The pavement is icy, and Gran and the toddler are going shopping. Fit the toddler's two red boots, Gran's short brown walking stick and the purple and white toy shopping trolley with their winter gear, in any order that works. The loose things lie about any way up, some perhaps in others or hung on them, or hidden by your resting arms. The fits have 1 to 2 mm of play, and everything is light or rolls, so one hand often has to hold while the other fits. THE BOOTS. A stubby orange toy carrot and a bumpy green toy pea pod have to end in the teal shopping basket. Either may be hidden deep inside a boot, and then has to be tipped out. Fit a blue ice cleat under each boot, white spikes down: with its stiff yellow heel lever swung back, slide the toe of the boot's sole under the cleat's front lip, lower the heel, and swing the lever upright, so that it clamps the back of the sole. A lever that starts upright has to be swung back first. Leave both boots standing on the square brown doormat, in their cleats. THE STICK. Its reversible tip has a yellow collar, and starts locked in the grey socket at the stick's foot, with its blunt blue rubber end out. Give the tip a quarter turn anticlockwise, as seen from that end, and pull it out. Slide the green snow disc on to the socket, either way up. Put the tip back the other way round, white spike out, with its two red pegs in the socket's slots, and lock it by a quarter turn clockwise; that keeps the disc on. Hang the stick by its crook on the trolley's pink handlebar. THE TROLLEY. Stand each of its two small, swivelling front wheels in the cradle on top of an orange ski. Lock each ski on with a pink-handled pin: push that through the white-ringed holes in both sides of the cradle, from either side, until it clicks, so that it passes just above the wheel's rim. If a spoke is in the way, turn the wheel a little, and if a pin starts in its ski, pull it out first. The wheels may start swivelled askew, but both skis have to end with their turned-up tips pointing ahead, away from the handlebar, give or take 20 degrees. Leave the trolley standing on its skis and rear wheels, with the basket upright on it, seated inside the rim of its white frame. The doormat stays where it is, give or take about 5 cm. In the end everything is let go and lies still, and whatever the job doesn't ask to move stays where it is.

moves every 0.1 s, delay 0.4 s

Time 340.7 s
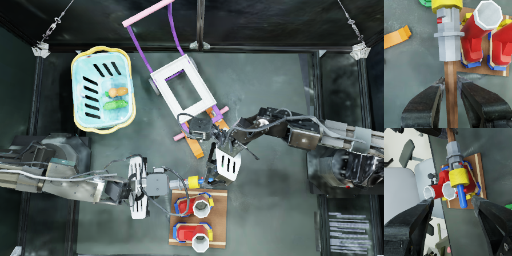C581 R510659244449568447518568571049 L482678236559581499511491401011

L499502501
L499502501
L499502501
L499502500
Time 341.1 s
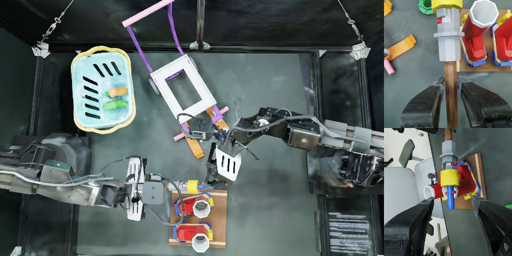C581 R510659244449568447518568571049 L481676236561579501503499400011

L499502500
hold
hold
hold
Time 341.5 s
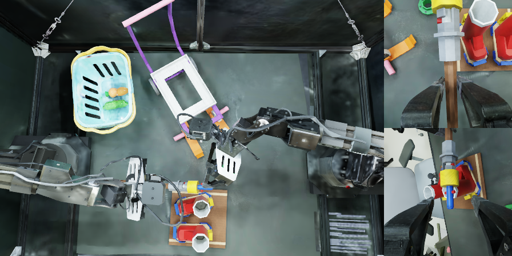C581 R510659244449568447517568571049 L481676236561579501502500400011

R493506493499502500500
R487513489499504500500
R488512487499503500500
R491513487
R493514490
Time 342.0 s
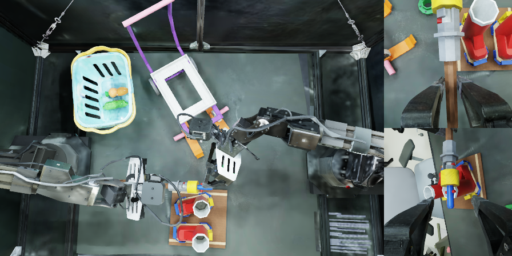C581 R509659244449568448518568571049 L481677236562579501502500400011

R494514490
R497509494
R498507494
R498508495
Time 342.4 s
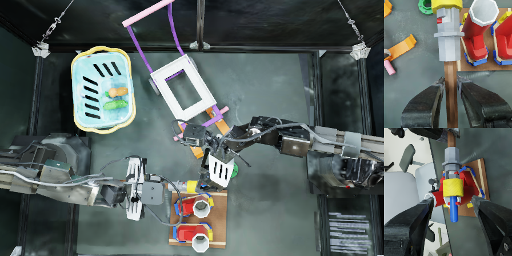C581 R505663240447568449519568571049 L481677236562579501502500400011

R498507494
R498506494
R498506494
R497506494
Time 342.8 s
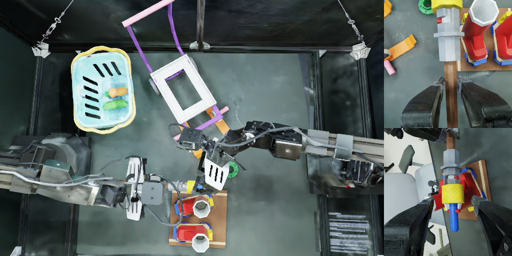C581 R503666238447568449520568570049 L481677236562579501502500400011

R498505495
R499503497
hold
hold
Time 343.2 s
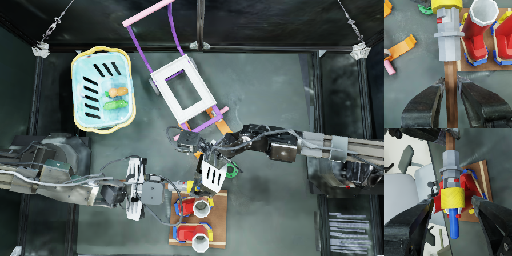C581 R502668237447568449520568570049 L481677236562579501502500400011

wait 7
R501500500500500500460
R500500500500500500460
R500500500500500500465
R500500500500500500469
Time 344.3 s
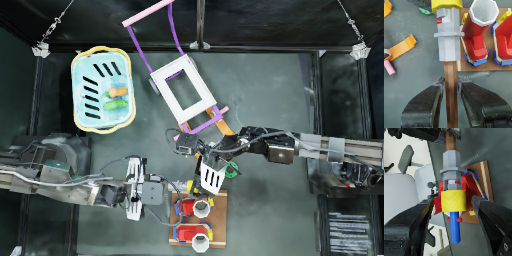C581 R502668236447568449520568570049 L481677236562579501502500400011

R500500501500500500469
R500500500500500500469
hold
hold
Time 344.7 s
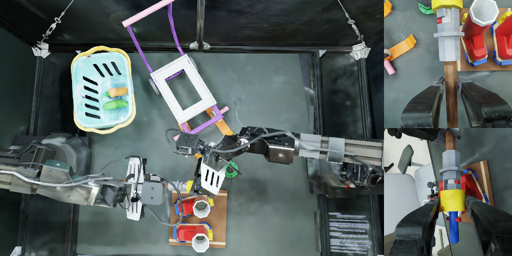C581 R502668236448568449520568570031 L481677236562579501502500400011

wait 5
R500500501507498500490
R500499501515496501490
R500499501520495501490
R500498501522494500490
R500498501522494500490
R501498502522494500490
R500498502522494501490
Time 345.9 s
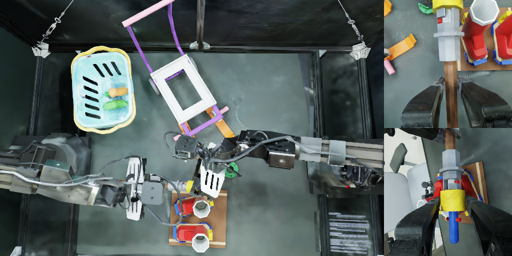C581 R502669236449574456517559579031 L481677236561579501502500400011

R501498502522494500490
R500497502522494500490
R500498501522494500490
R500498502522494500490
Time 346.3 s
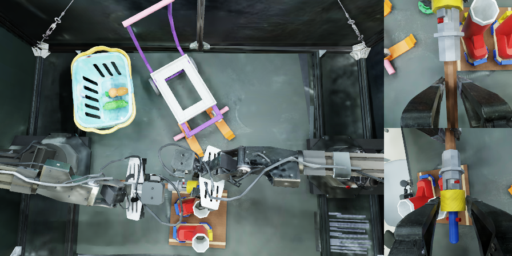C581 R502669236452583473511536593031 L481677236561579501502500400011

R499499502522495500490
R499499502522495500490 L498501501
R499499502522495500490
R499499502522495500490
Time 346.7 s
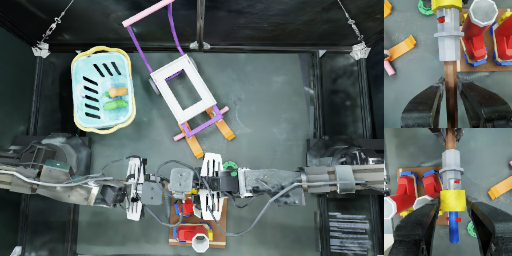C581 R502669236453588492504511599031 L481676236562578501502500400011

R499500502522495500490
R499499502522495500490
R499499502522496500490
R499499502522496500490
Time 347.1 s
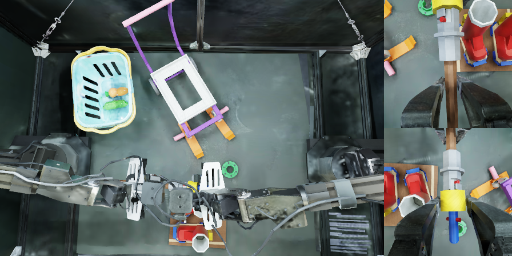C581 R502668237452587512496485599031 L481676236562578501502500400011

R499499501522496500490
R499499501522496500490
R499499501522495500490
R499499501521496500490
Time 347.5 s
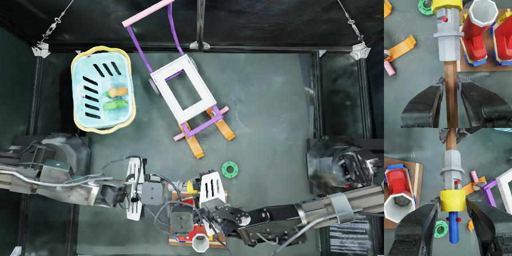C581 R502668237451582531489460591031 L481676236562579501502500400011

R500499501521495501490
R499499500515497501490
R499499500507499501490
hold
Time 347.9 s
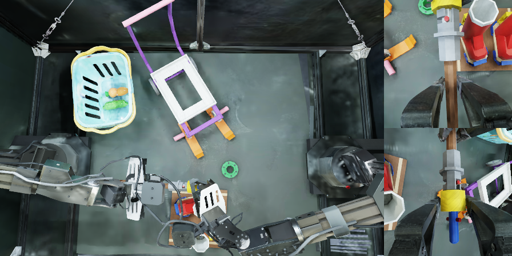C581 R502668237449572547483438577031 L481676236562579501502500400011

hold
hold
hold
hold
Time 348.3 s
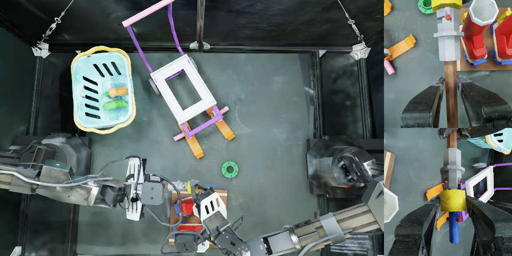C581 R502668237448567553481430569031 L481677236561579501502500400011

hold
hold
R502499501
R505498501
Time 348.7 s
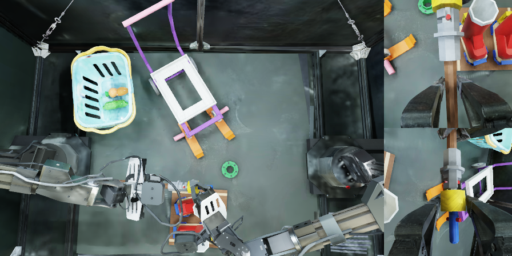C581 R502668237448566554481429568031 L481677236561579501502500400011

R507498500
R509497500
R510495500
R511495500
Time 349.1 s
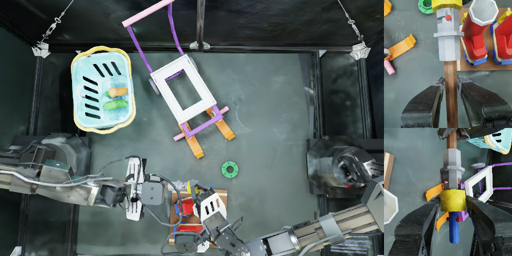C581 R502668237447565554481429568031 L481677236561579501502500400011

R510496500
R510496500
R510496500
R509496500
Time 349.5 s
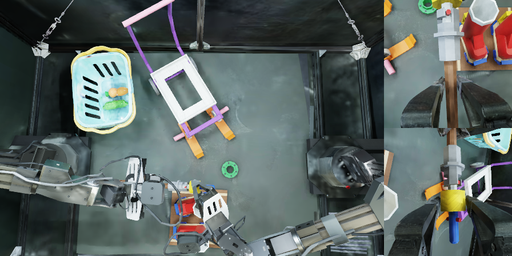C581 R504668237447565555481428567031 L481677236561579501502500400011

R506496500
R504497500
R504497500
R503496499
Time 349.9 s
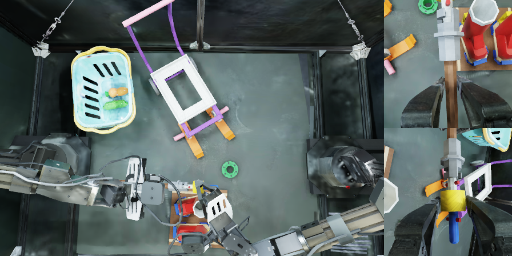C581 R506667237447565555481428567032 L481677236562579501502500400011

R503497500
R502498500
R502498500
hold
hold
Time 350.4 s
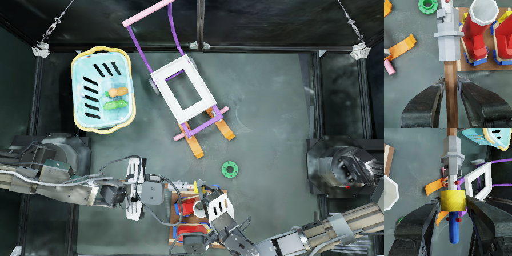C581 R507667237448566555482429568032 L481677236562579501502500400011

R499498500
R499498500
hold
hold
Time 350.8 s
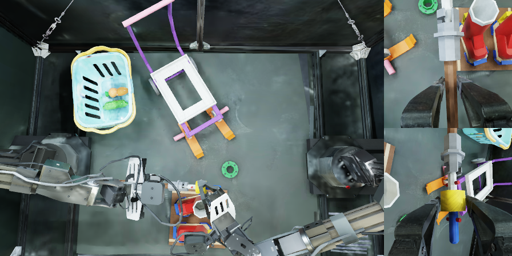C581 R507667237448566554481429568032 L481677236562579501502500400011

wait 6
R514498499499501501490
R529496499498503501490
R532497497498503501490
R526506495495508502490
R520516494491514504490
R515521494489517505490
R511524493489518504490
R510528492490518503490
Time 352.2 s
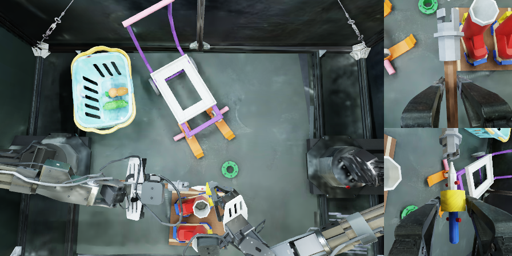C581 R515665236448566554486431571031 L481677236562579501502500400011

R509530491491518503490
R508529491492518504490
R507527491492519504490
R507526491493519504490
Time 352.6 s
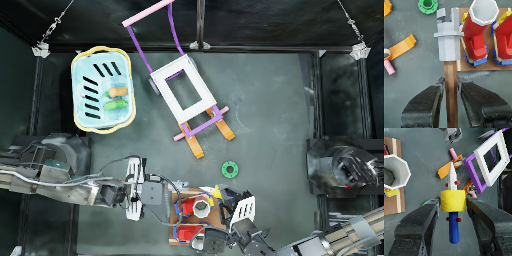C581 R521670234455570556512443581032 L481677236562579501502500400011

R508526491493519504490
R509526491494519505490
R509525491494520505490
R509525491495520505490
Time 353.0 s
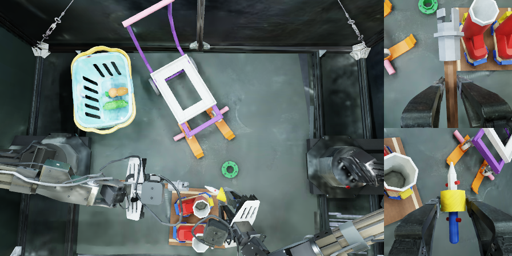C581 R524677231463573557536454581032 L481677236562579501502500400011

R510524492495520505490
R511524493496520505490
R511524492496519505490
R511524493497520505490
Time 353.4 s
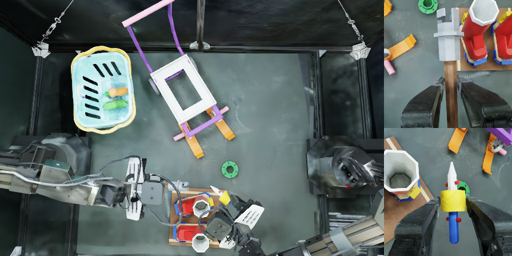C581 R527684228471575559560466573032 L481677236562579501502500400011

R512524493498520505490
R513523494498520505490
R513523494499520505490
R513523495500520506490
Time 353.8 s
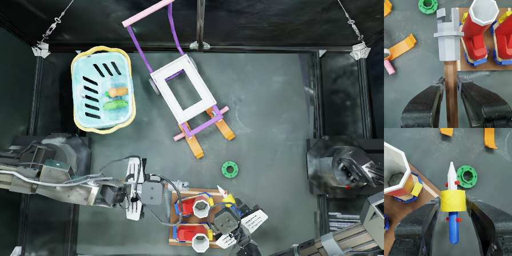C581 R531690226479576561579477557032 L481677236562579501502500400011

R514523495500520506490
R514523495501520506490
R514523495501520506490
R514525496502517504490
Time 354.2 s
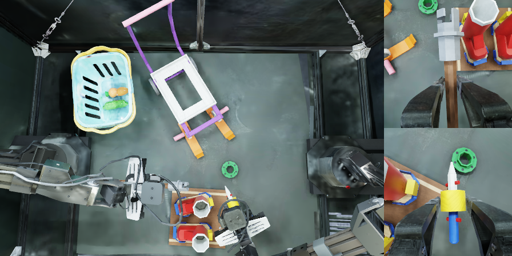C581 R535696223487576563593488534032 L481677236562579501502500400011

R512524498502513503490
R510522499502510501490
R508518500502507500490
R506516501502504499490
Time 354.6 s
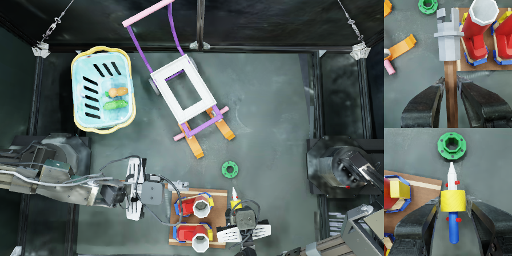C581 R539703221495576565599498510032 L481677236562579501502500400011

R504515501
R504515502
R503514501
R503513502
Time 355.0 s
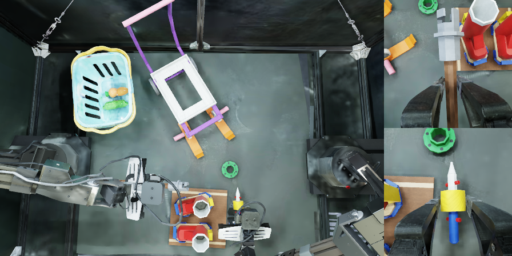C581 R541707220498575566600502500032 L481677236562579501502500400011

R504513502
R504512502
R504510503
R504508503
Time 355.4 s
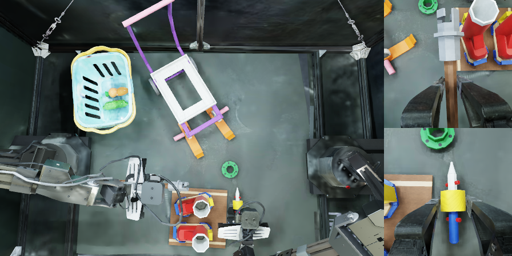C581 R541710220498575566600502500032 L481677236562579501502500400011

R504507503
R504507503501500497490
R504507503501500497490
R504506503502500497490
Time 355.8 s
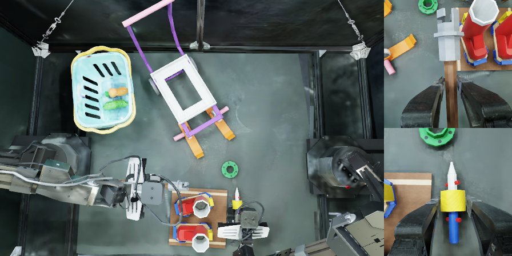C581 R541711220498575566600503500032 L481677236562579501502500400011

R504505503
R503503502
R501501501
hold
hold
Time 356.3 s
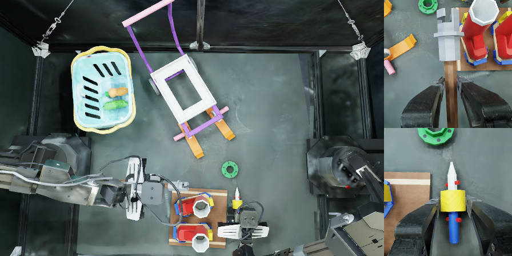C581 R541713220499575567600501500032 L481677236561579501502500400011

hold
hold
hold
R500501501500500500516
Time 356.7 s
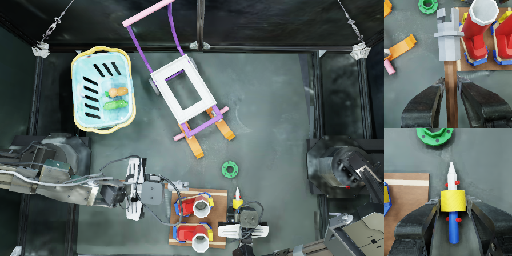C581 R541713220500574567600500500032 L481677236561579501502500400011

R500501500500500500516
R501501501500500500513
hold
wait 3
R499481491499501501500
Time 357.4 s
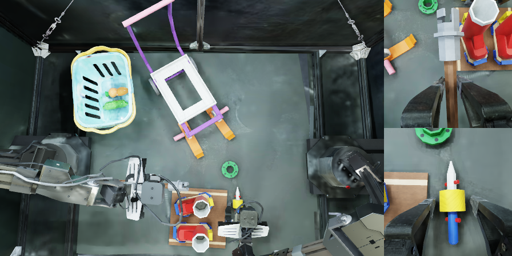C581 R542714220500574567600500500046 L481677236561579501502500400011

R499464482498502501500
R496457489492508501500
R495458500487512502500
R493465514484516503500
R490469522484517504500
R492475524484517504500
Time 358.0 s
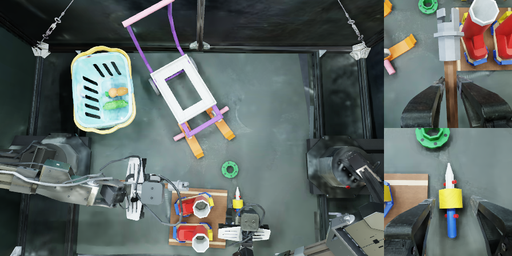C581 R542706218503575566600499497046 L481677236561579501502500400011

R494479524484516504500
R496486523484516505500
R495489523484516506500
R494495522485515507505
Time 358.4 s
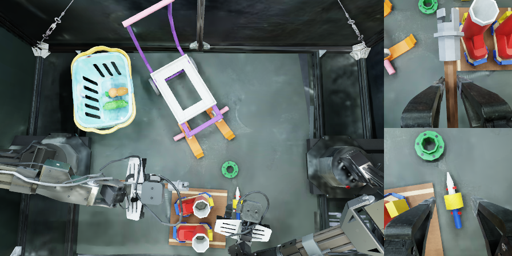C581 R541697222511585552598499480046 L481677236561579501502500400011

R494499522485515508505
R494503521486516508500
R493505522487517509500
R494507520488516509500
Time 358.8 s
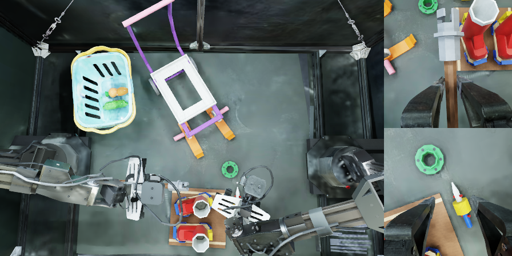C581 R539694232515594530591499459048 L481677236561579501502500400011

R493506517490514508500
R495505514492511507500
R496502508495507505500
R496500506496506504500
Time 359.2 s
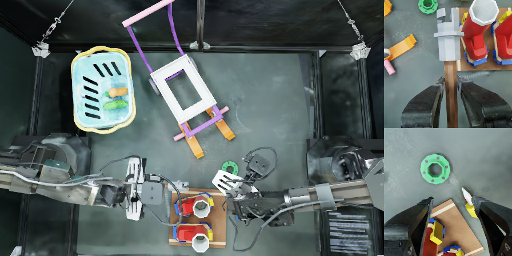C581 R538697239510599513582499442051 L481677236561579501502500400011

R497501506497506504500
R497501508497506504500
R496500508497506504500
R496500507497506504500
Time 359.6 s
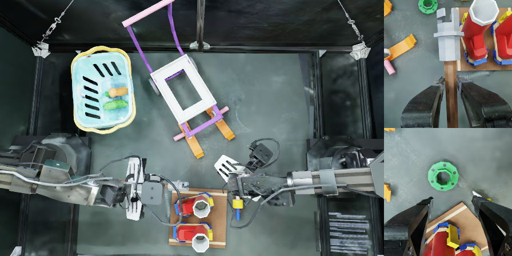C581 R537699243506600506575499434051 L481677236561579501502500400011

R497500507497506504500
R497499507497506504500
R497499504498504503500
R498498502498503502500
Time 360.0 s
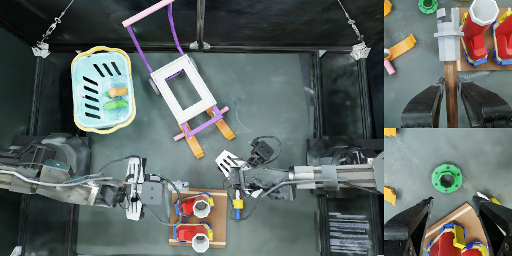C581 R536700246503600503572500430051 L481677236561579501502500400011

R498498500
R498498501
R497498501
R497497501
